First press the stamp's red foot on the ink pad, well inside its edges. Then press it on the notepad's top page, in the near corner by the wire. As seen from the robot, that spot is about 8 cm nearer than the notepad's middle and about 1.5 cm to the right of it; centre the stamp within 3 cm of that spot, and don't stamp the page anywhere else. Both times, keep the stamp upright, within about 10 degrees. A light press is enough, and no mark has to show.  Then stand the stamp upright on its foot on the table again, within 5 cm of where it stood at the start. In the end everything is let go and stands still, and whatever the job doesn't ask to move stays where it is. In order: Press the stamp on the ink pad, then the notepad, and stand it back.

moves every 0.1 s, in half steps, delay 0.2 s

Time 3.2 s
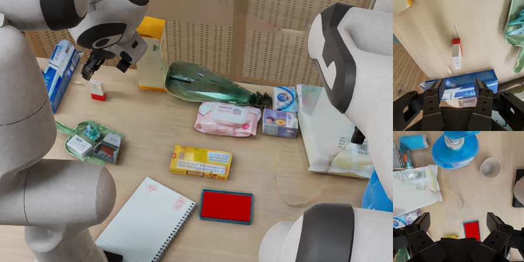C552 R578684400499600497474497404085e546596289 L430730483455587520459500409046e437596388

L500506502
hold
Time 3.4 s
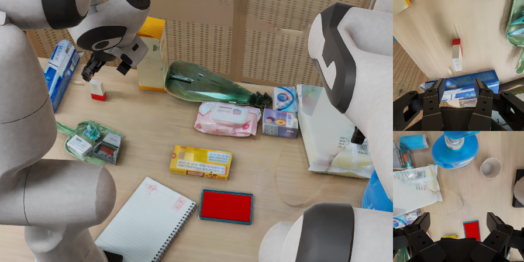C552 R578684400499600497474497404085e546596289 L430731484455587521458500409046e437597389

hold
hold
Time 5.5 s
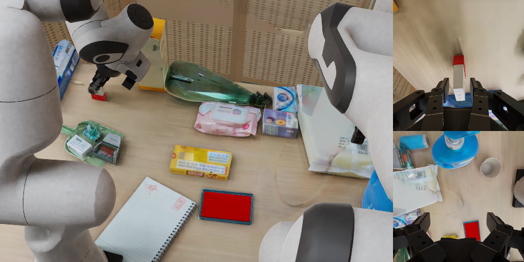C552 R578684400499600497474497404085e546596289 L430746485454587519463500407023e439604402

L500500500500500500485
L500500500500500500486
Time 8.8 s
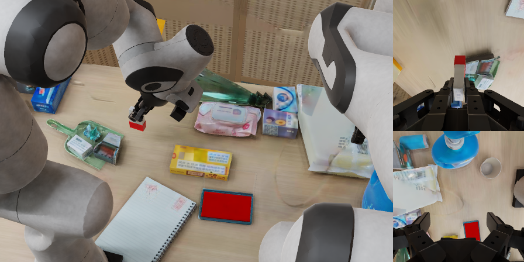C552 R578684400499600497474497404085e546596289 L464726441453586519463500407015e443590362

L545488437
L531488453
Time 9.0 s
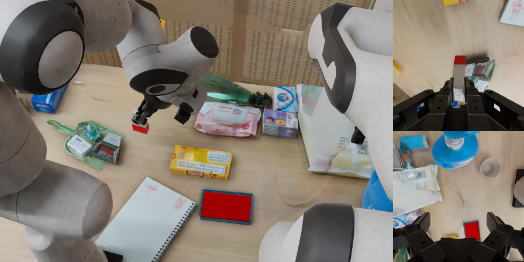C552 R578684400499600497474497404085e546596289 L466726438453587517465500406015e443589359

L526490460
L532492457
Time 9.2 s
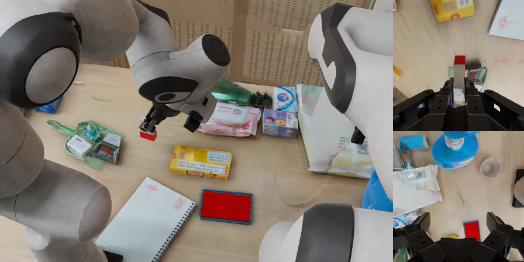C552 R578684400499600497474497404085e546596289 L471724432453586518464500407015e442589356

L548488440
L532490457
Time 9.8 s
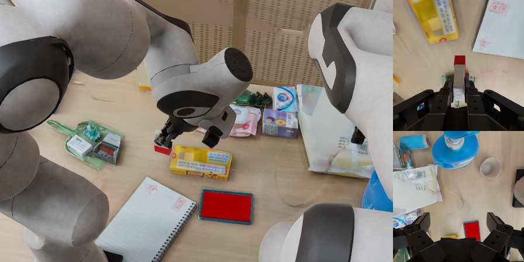C552 R578684400499600497474497404085e546596289 L482723419453587517465500406015e442589351

L531492467
L539494464
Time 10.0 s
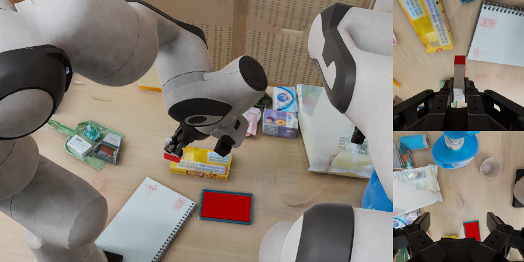C552 R578684400499600497474497404085e546596289 L487721414453586518464500407015e442589350

L557494449
L539496462
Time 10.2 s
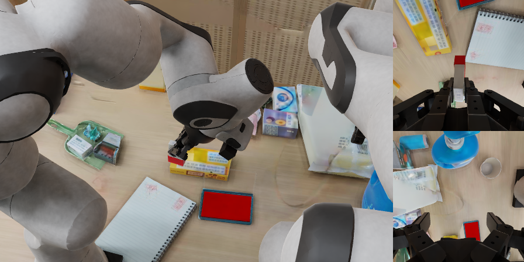C552 R578684400499600497474497404085e546596289 L490721411454587518465500406015e443589350

L537500474
L546502473
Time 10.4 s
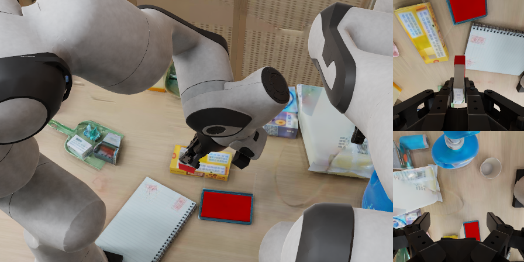C552 R578684400499600497474497404085e546596289 L496720406453586518464501407015e444589350

L566502458498498502490
L544498469
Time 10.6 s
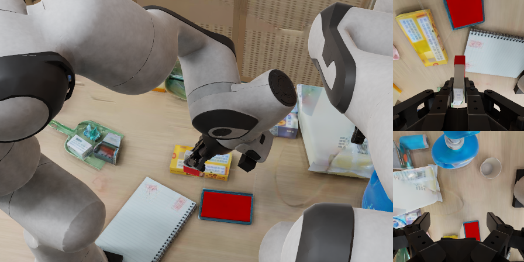C552 R578684400499600497474497404085e546596289 L500721404454587518465500406015e446590352

L535514480
L539532480
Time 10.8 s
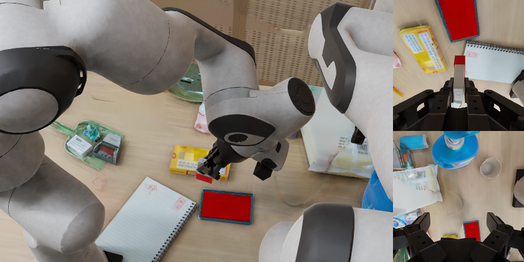C552 R578684400499600497474497404085e546596289 L506721400452586517465500406015e449590355

L552542470
L539550478
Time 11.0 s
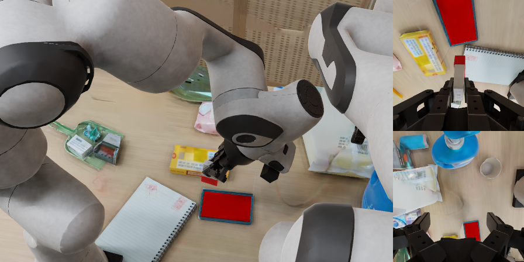C552 R578684400499600497474497404085e546596289 L509723398453586517466499406015e453591359

L519548493
L510552497500498500490
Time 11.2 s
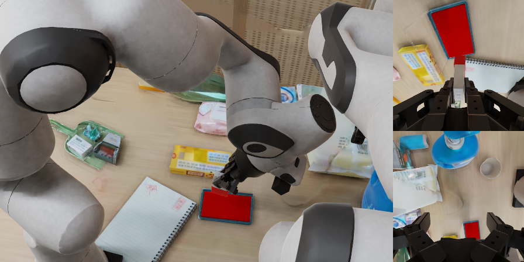C552 R578684400499600497474497404085e546596289 L514728395452586517466499406015e458593364

L512542496
L510524499
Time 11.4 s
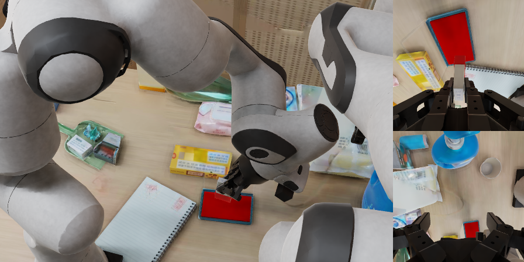C552 R578684400499600497474497404085e546596289 L515734395452586516466499406015e461595369

L506518499
L500518500
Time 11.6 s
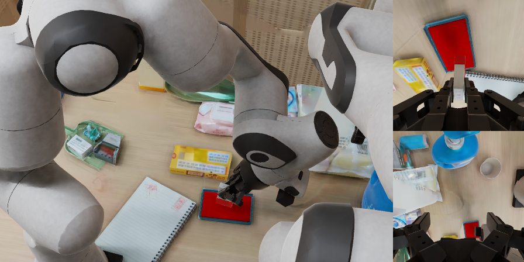C552 R578684400499600497474497404085e546596289 L516737394452586516466499406015e464596371

L500522500
L500520500
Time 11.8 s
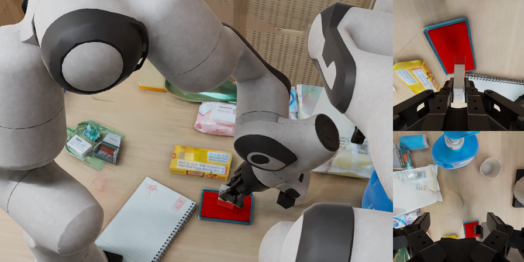C552 R578684400499600497474497404085e546596289 L516738394452586517466499406014e465597373

L502514500
L502514500
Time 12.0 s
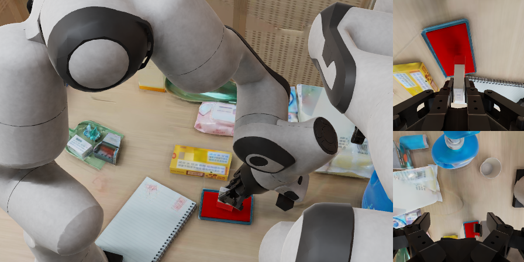C552 R578684400499600497474497404085e546596289 L516741394452586516466499406014e466597374

L502514500
L500514502
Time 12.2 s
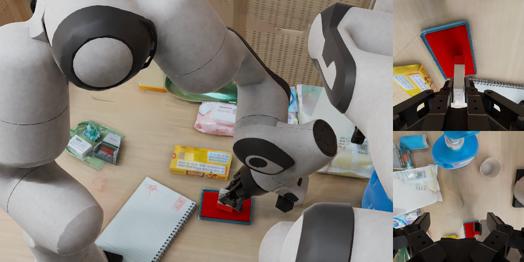C552 R578684400499600497474497404085e546596289 L516742394452586516466499406014e467598375

L500506502
hold
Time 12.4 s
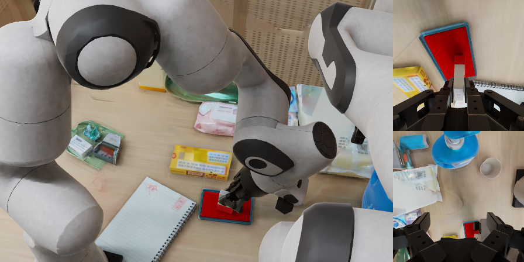C552 R578684400499600497474497404085e546596289 L516743394452586516466499406014e467599376

hold
hold
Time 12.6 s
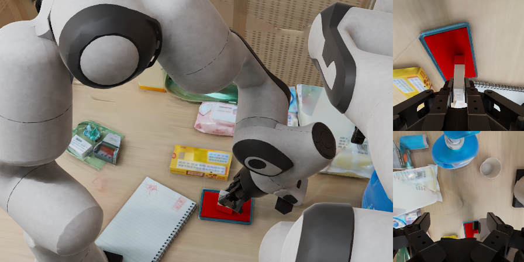C552 R578684400499600497474497404085e546596289 L516743394452586516466499406014e468599376

hold
L500504500
L500508500
L500512500
L502512500
L502508500
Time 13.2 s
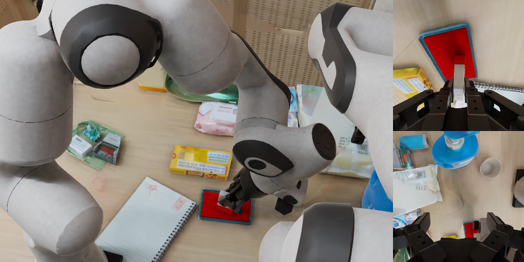C552 R578684400499600497474497404085e546596289 L516744394452586516466499406014e468599377

L502508500
L500510500
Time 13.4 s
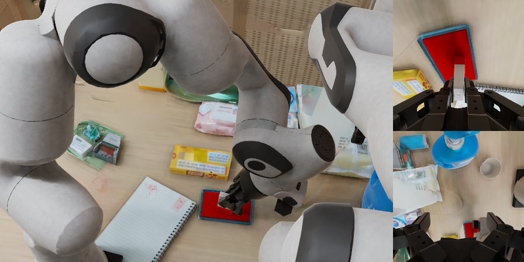C552 R578684400499600497474497404085e546596289 L516745394452586517466499406014e469600377

L500500500
hold
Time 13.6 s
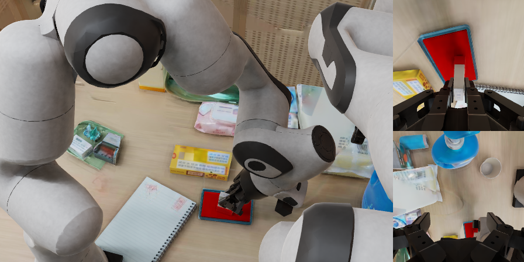C552 R578684400499600497474497404085e546596289 L516745394452586517466500406014e469600377

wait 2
L500504500
L500506500
L500506500
L500506500
L500506500
L500506500
L500506500
L500506500
L500506500
L500506500
L498490498500498500490
L498476498500494500490
L471458482500484500490
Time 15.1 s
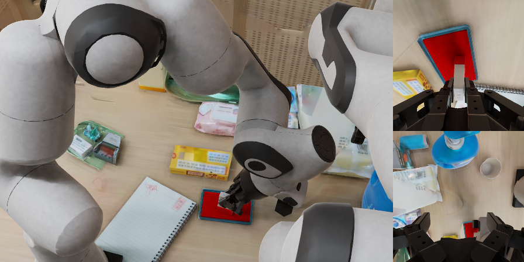C552 R578684400499600497474497404085e546596289 L516745394452586516467499406014e468599377

L447450468500476500490
L429466456500474500490
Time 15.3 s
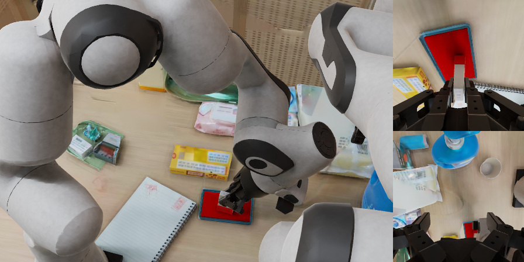C552 R578684400499600497474497404085e546596289 L515741393451586514472500404014e465597373

L435482459500476498490
L439494461500476498490
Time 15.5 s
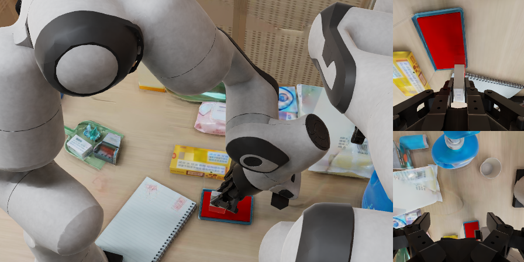C552 R578684400499600497474497404085e546596289 L507736389450586509482500402014e460594367

L460496476500486500490
L460496474500486500490
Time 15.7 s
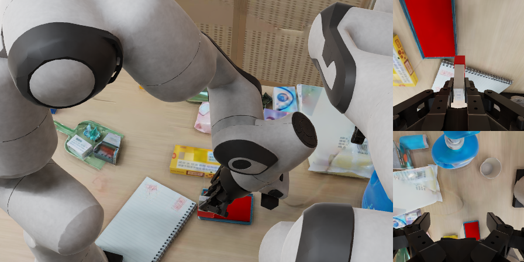C552 R578684400499600497474497404085e546596289 L501736385450586504491500400014e456592362

L454498466500480500490
L431500460500476500490
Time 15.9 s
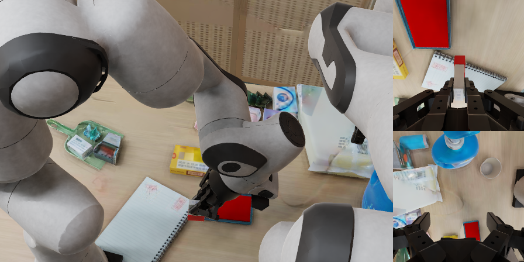C552 R578684400499600497474497404085e546596289 L498735383450586502495500400014e453591358

L456498474502486498490
L462502473500486498490
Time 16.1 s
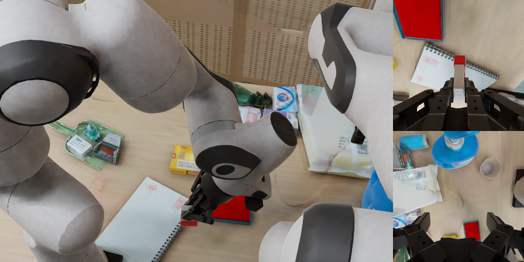C552 R578684400499600497474497404085e546596289 L491735379449586498505500400014e450590354

L455504468500480500490
L433504460500476500490
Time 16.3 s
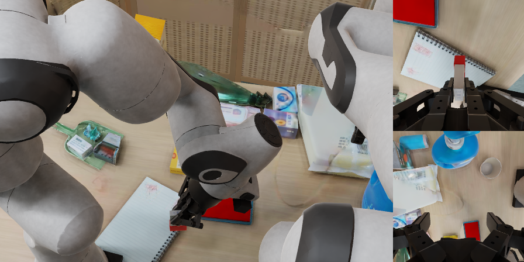C552 R578684400499600497474497404085e546596289 L488735377450587496509500400014e447590350

L457500472502486500490
L468506477500488500490
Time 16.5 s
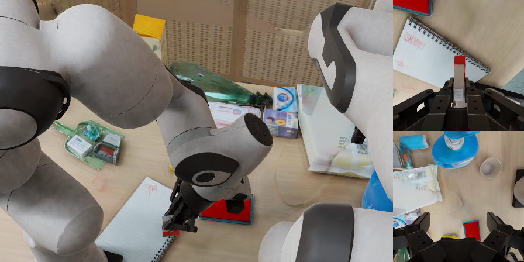C552 R578684400499600497474497404085e546596289 L481736373450586491518500402014e443590346

L470512478498484500490
L460514478498484500490
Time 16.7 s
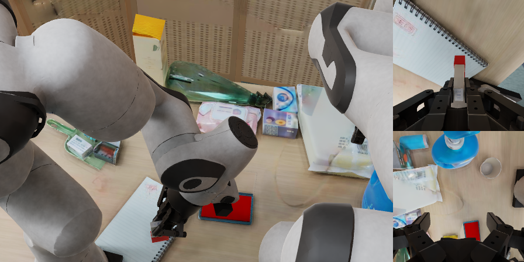C552 R578684400499600497474497404085e546596289 L478736371451587490522501402014e440590343

L467508483502490498490
L478504485502492500490
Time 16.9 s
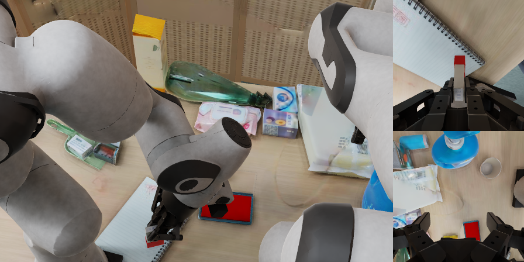C552 R578684400499600497474497404085e546596289 L474738368452586485529500404014e439590342

L486510490
L491514495
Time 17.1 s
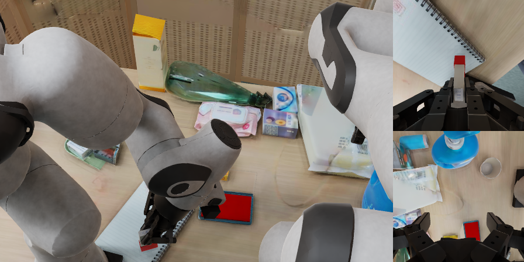C552 R578684400499600497474497404085e546596289 L472738367452587485531500405014e437590340

L495516495500496500490
L491514495
